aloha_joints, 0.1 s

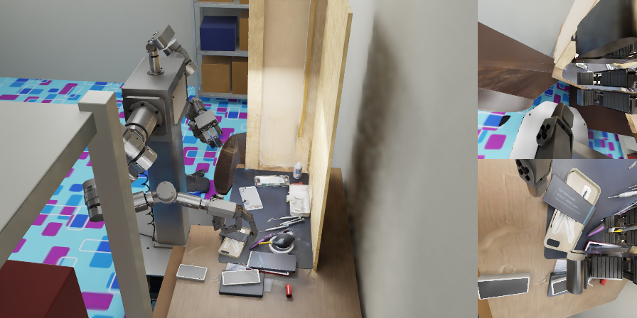R joints -137 92 -129 138 100 31 31, 327 -326 53, 1 -12 -99, -88 48 -7, 122, tips -60 -29 152, -101 -167 146, -77 -188 143, -6 -90 64. L joints -35 -51 -94 130 -133 -47 -40, 181 204 111, 22 -2 -98, 71 -68 17, 21, tips -57 92 118, -57 116 114, -34 141 123, -11 105 31. Camera 494 -1623 1291, -8 82 -56, 99 10 0
[-0.617, -0.888, -1.645, 2.276, -2.324, -0.818, -0.690, 0.16, -0.057, 0.092, 0.118, -0.057, 0.116, 0.114, -0.034, 0.141, 0.123, -0.011, 0.105, 0.031, -2.384, 1.607, -2.246, 2.413, 1.748, 0.535, 0.545, 0.98, -0.060, -0.029, 0.152, -0.101, -0.167, 0.146, -0.077, -0.188, 0.143, -0.006, -0.090, 0.064]

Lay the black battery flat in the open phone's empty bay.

[-0.617, -0.888, -1.645, 2.276, -2.324, -0.818, -0.690, 0.17, -0.057, 0.093, 0.118, -0.057, 0.115, 0.114, -0.034, 0.141, 0.123, -0.011, 0.105, 0.031, -2.385, 1.605, -2.244, 2.410, 1.744, 0.531, 0.551, 1.00, -0.060, -0.030, 0.152, -0.100, -0.166, 0.147, -0.076, -0.187, 0.143, -0.006, -0.090, 0.064]
